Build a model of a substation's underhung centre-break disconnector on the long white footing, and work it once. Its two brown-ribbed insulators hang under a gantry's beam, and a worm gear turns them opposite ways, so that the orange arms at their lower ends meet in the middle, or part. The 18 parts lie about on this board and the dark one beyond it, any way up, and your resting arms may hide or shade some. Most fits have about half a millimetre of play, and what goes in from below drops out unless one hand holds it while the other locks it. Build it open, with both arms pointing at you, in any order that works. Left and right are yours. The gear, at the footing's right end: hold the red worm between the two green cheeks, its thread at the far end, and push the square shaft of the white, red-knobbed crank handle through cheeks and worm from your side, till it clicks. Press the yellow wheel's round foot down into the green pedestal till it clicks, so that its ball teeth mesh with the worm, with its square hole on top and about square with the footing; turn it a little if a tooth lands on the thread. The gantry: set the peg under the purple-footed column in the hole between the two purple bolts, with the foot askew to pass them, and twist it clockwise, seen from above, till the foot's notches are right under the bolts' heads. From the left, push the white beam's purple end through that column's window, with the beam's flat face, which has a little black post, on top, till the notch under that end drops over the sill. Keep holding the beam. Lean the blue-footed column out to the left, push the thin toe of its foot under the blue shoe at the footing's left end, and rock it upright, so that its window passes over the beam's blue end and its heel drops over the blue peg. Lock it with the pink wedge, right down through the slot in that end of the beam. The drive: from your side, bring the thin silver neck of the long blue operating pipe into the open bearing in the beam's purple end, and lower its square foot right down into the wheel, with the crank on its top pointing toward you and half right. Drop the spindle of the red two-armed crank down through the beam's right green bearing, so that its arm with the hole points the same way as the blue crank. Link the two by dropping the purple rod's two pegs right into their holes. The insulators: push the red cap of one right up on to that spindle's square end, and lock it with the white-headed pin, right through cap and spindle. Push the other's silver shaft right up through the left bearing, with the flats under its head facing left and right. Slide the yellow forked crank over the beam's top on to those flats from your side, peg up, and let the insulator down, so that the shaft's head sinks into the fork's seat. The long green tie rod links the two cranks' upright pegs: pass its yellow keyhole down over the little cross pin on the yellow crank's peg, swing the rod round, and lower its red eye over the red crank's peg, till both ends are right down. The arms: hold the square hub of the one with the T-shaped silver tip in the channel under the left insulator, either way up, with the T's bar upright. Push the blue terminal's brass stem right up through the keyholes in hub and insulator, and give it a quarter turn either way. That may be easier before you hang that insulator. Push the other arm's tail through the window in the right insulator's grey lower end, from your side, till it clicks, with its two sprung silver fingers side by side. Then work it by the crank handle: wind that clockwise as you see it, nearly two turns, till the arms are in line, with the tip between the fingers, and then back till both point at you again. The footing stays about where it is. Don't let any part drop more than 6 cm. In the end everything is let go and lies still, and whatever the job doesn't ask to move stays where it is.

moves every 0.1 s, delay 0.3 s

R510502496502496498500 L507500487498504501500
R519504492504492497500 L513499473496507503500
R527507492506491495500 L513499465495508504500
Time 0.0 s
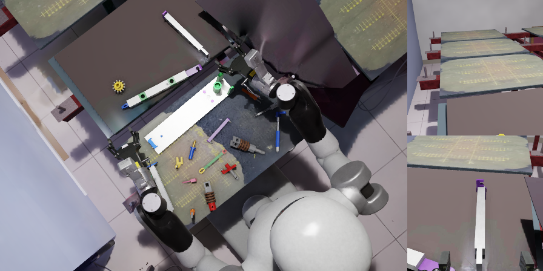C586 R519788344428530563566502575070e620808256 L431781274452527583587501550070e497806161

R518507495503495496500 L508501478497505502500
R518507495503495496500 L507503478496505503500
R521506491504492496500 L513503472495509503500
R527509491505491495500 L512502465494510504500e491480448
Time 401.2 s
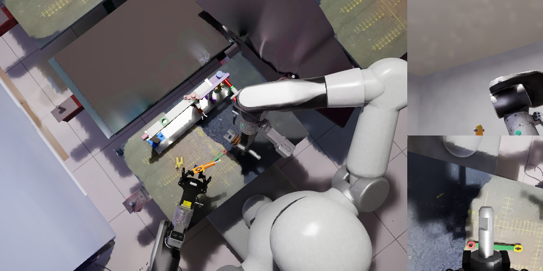C586 R536785262503589455438467429028e609705296 L498758247525450583596501472014e463759125

R489475502492508500490 L507527505499488497490
R487469500489510500490 L508531507499484499490
R489478503492507500490 L507524506500489498490
R489478502491508500490 L500519507500488498490
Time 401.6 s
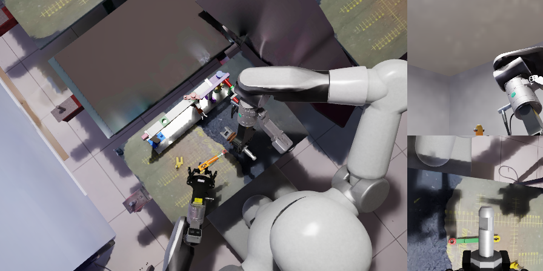C586 R532773261497581442430457443028e609702294 L501769249509450586600502490014e468772127

R486471499488510500490 L495519510500483499490
R491481502493507500490e503506504 L498513506500489498490
R491485502493507500490e504509505 L487499508500491499490
R489480499489508500490 L473490511500487500490
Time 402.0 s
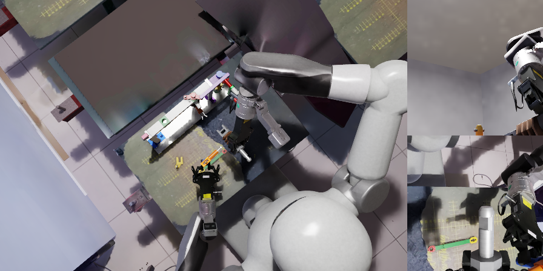C586 R526762260489571430424449460028e609702294 L502778253491450586599501512014e476784129

R490481500490507500490 L474487511501488500490
R489482501491508500490 L475486511501488500490
R488481500489509500490 L470485513501486500490
R490483500490508500490 L474486511501488499490
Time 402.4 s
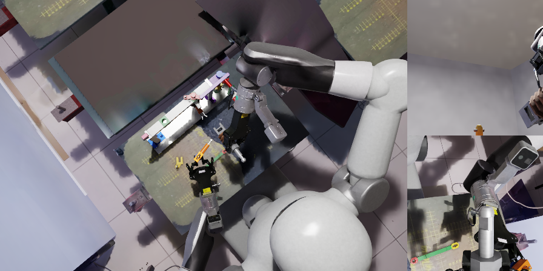C586 R523755260483562424420446474028e610704295 L494777257477451584596501527014e481790132

R488482500489509500490 L487492505501494499490
R485478500487511500490 L497497501
R484479501485512500490
R484480500485512500490
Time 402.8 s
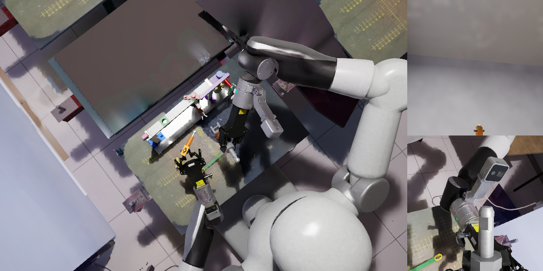C586 R518747260473550418418443493028e611705296 L485773261464451579591500541014e483793135

R485483500485512499490
R485484500485512499490e510512505
R485487500485512499490e510513506
R485488499484512500490
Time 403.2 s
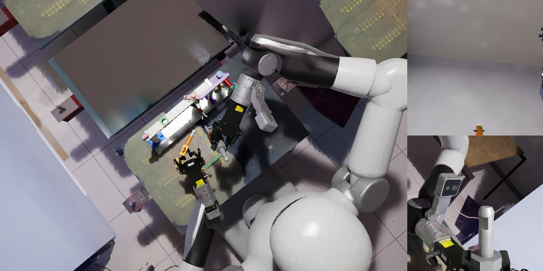C586 R510738260458532415419445519028e614708297 L485773261464451579591500541014e483794136

R485490499485511500490
R486492499485511499490
R485494499485512499490
R486496499485512499490
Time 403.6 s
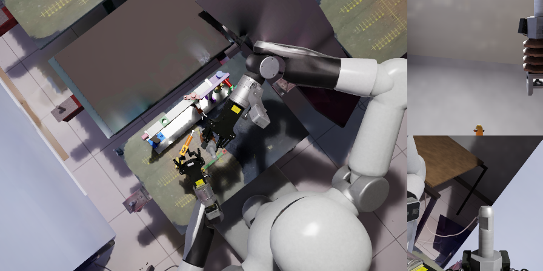C586 R503733259443513419424452545028e617711298 L485773261464450579591500541014e483794136

R486498499484511499490
R485500499484511500490e503513505
R485503499485511499490e501514505
R486505498485511499490
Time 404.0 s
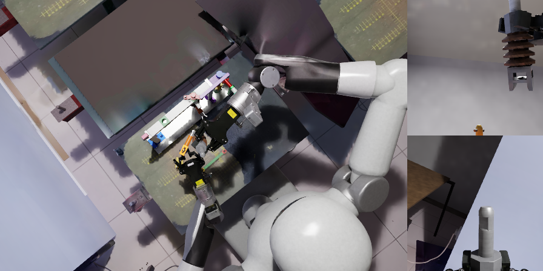C586 R497730259430496429434466567028e619714299 L485773261464450579591500541014e483794136

R486509498485511500490
R488512498487509499490
R492512497491506498490
R494509498493504500490
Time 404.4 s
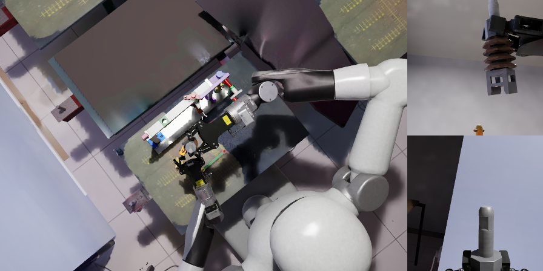C586 R490731260419482445448482583028e619718301 L485773261464450579591500541014e483794136

R495509498494504500490
R496510498495503499490
R497508498496502500490
R496507499496503500490
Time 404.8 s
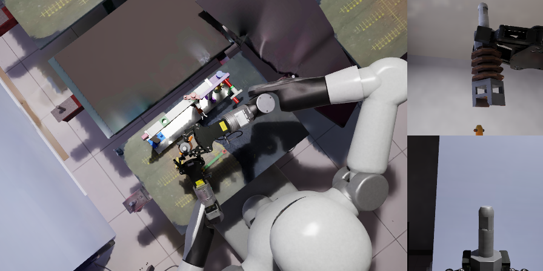C586 R486735260414477454455492589028e616720302 L485773261464450579591500541014e483794136

R496508498496503499490
R497507498496502499490
R498505499
R500502499
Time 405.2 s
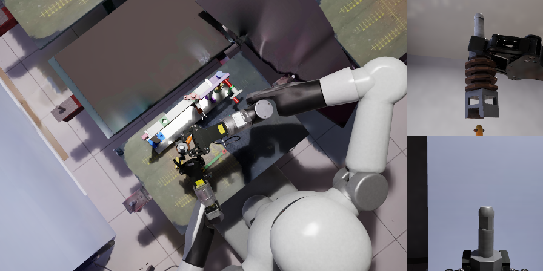C586 R485737260412475459458498591028e613722302 L485773261464450579591500541014e483794136

hold
hold
hold
hold
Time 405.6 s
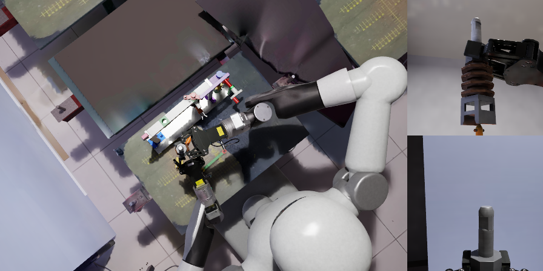C586 R484739259412474460459500591028e612722303 L485773261464450579591500541014e483794136

R500501501500507500490
R500502501500513500490
R501501497500513500490
R501501496500513500490
R501502496501513500490e494503501
R501502496501513499490e491506502
R500503498499513499490
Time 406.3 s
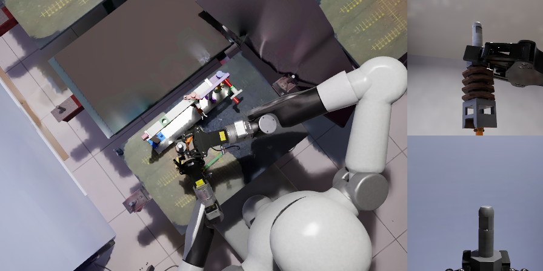C586 R484740261405474481480501598028e611721302 L485773261464450579591500541014e483794136

R500502495499512500490
R500504494500506500490
R500505493
R500505499
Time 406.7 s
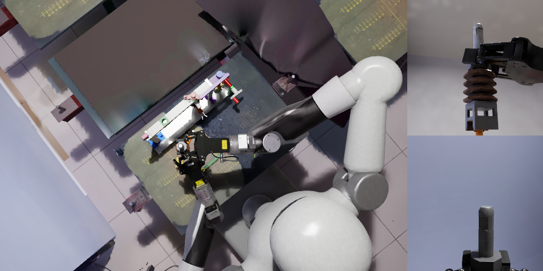C586 R484740262403475501501500600028e607722302 L485773261464450579591500541014e483794136

R500505500
R499503500500496500490
R499502499500492500490
R500501500500491499490
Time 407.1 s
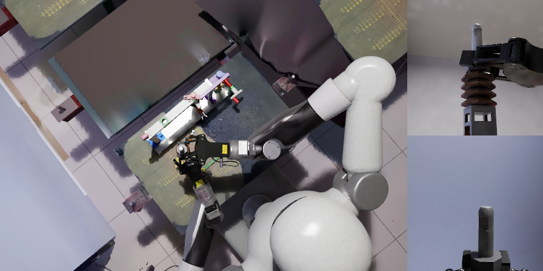C586 R484742260403475501501500600028e605722302 L485773261464450579591500541014e483794136

R500501500501491499490
R501501500501491500490e513507502
R501501500500490500490e512509502
R500501501499490500490
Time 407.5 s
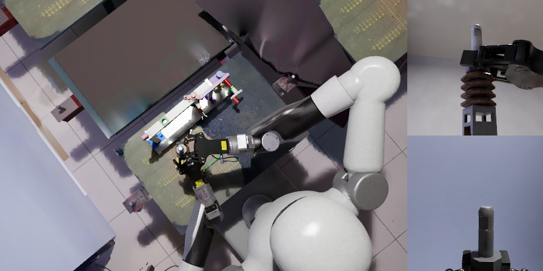C586 R484742260404475489488500599028e608723303 L485773261464451579591500541014e483794136

R500501500500489500490
R500502500501489500490
R500502500500489500490
R500502500500489499490
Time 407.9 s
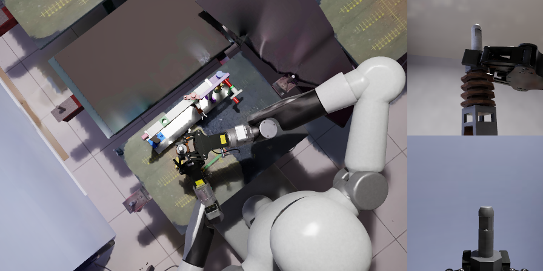C586 R484742259407475474473500596028e612725303 L485773261464450579591500541014e483794136

R500502500500489499490
R500503500500496500490
R499506501500503500490
R500505499
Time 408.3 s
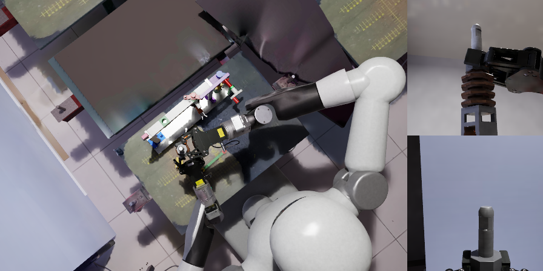C586 R485741259413475458457500590028e613726303 L485773261464450579591500541014e483794136

R500505498
R500505498
R500505498
R500505498
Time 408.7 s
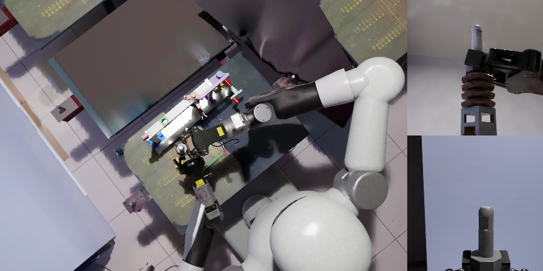C586 R484742260412474461460500591028e612727304 L485773261464451579591500541014e483794136

R500505498
R500504499
R500504499
R500503499
R500503499
R500503499
R500503499
R500503499
R500503499
R500503499
R500503499
R500503499
R500506499
R500509499
R500512499500499498490
R500511499
R500510499 L500498500
R500510499 L500498500
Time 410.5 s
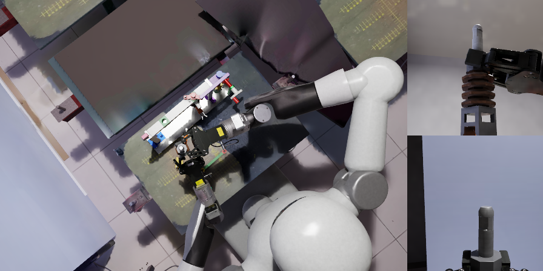C586 R484742259412473461459500591028e612727304 L485773261464451579591500541014e483794135

R500510499 L500498500
R500510499 L500498500
R500510499 L500498500
R500510499 L500498500
R500510499
R500510499
R500510499
R500510499
R500510499
R500510499
R500510499
R500504499
R500499499
hold
R501503498
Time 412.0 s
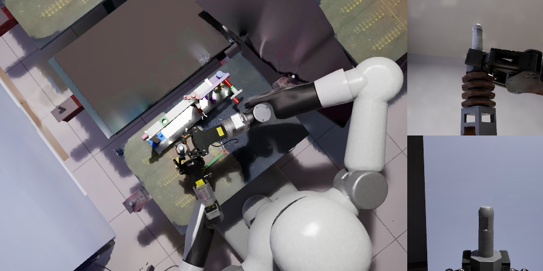C586 R484742259412473461459500591028e612727304 L485773261464451579591500541014e483794135

R501504499 L500502500
R500504499 L500502500
R500504499 L500502500
R500504499 L500502500
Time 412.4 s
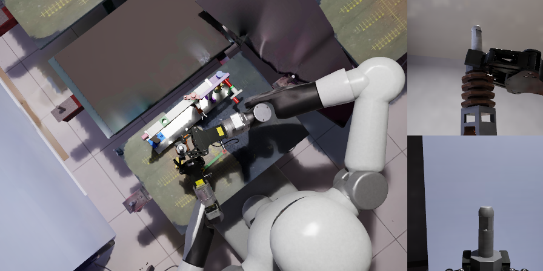C586 R484741259412474460459500591028e613726303 L485773261464450579591500541014e483794136

R500504499 L500502500
R500504499 L500502500
R500504499
R500504499
R500504499
R500504499
R500504499
R500498499
R500492500500500500490
R501493499
R500494500
R500495501 L499502500
R500495501 L499502500
R500495501
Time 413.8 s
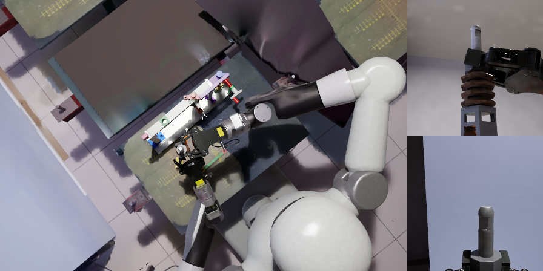C586 R484741259412475460459501591028e613726303 L485772260464450579591500541014e483794136

R500495501
R500495501
R500495501
R500496501 L501502501
R500497501 L501502501
R500498501
R500498501
R500498501
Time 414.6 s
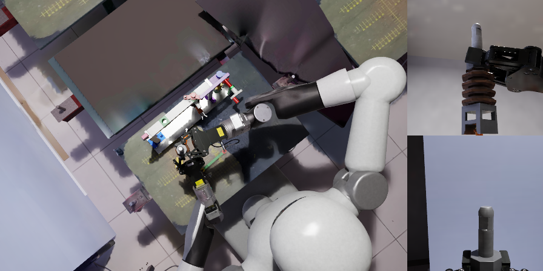C586 R484740259412475460459501591028e613726303 L485772261464450579591500541014e483794136

R500498501
R500498501
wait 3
R500500500
R500501500
R500503500
R500505501
R499505500
R498504499
R499504498
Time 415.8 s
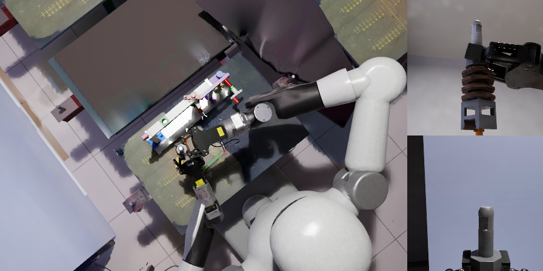C586 R484740259412474460459500591028e613726303 L485773261464450579591500541014e483794136

R500504498
R501503498
R502503499
R501505499
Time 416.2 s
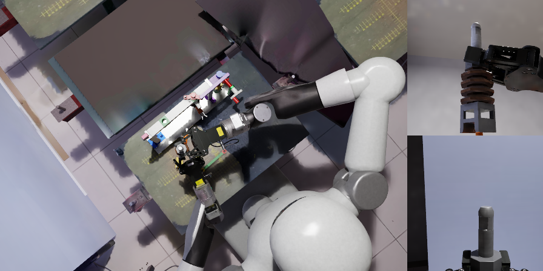C586 R484741259412474461459500591028e613726303 L485773261464450579591500541014e483794136

R500507500
R500508499
R500508499
R499508499
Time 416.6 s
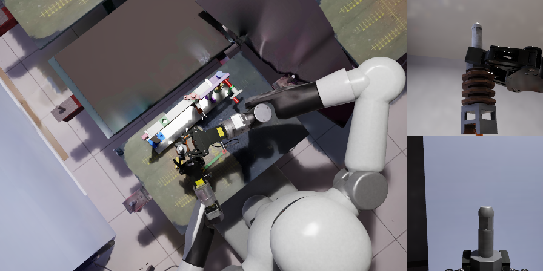C586 R485741259412474460459500591028e613726303 L485773261464450579591500541014e483794136

R499510499
R499509499
R499508499
R500508499 L500498499
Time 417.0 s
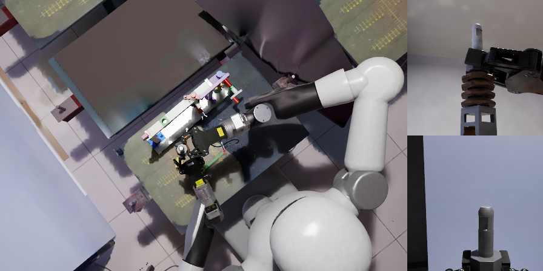C586 R485742259412473460459500591028e612727304 L485773261464451579591500541014e483794136

R500508499 L500498499
R500508499
R499508500
R499508500
R500507499 L500498500
R500507499 L501498500
R500507500 L501498500
R500507500 L500498500
R500507500 L500498500
R500507499 L501498500
R500503499 L501498500
R500499500 L500498500
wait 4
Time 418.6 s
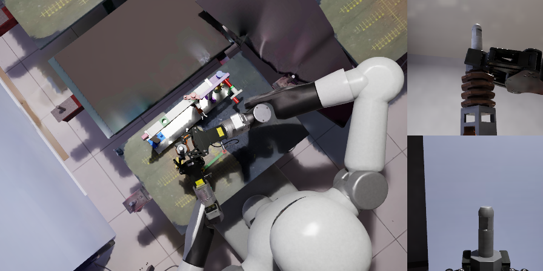C586 R484742259412474460459500591028e612727304 L485773261464451579591500541014e483794135

R500497500
R500492500
R500492499
R500495499
R500496500 L500503500
